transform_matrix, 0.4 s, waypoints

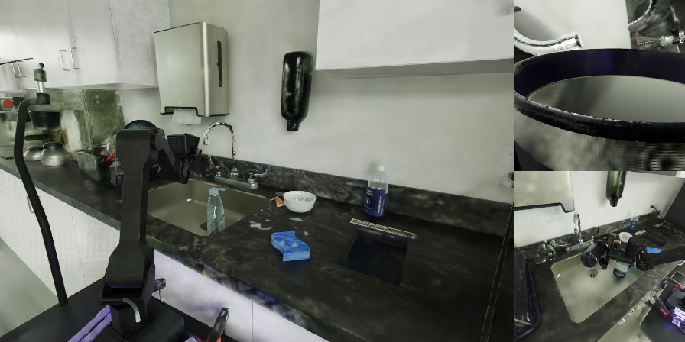R 474 335 175, 81 58 1, -17 26 -95, 75. Camera -212 -435 379, 81 53 -26, 55 -84 1
matrix: 0.555 -0.169 0.815 0.474 -0.773 0.259 0.580 0.335 -0.308 -0.951 0.013 0.175; gripper: 0.075

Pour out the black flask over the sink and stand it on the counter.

matrix: 0.566 0.051 0.823 0.473 -0.821 -0.058 0.568 0.335 0.076 -0.997 0.009 0.175; gripper: 0.034
